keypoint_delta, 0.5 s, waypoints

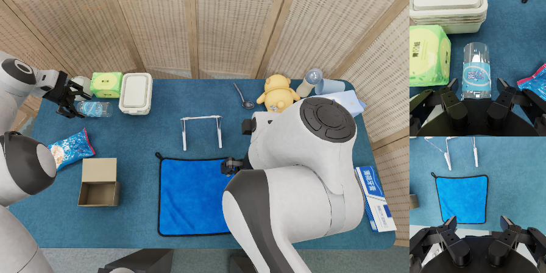R 104 566 118, -14 99 0, 99 14 0, 85. L -486 795 437, 50 87 -3, -5 -1 -100, 75. Camera 849, 0 93 36, 100 0 0

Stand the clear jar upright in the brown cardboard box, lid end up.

L502520501498501496499500505
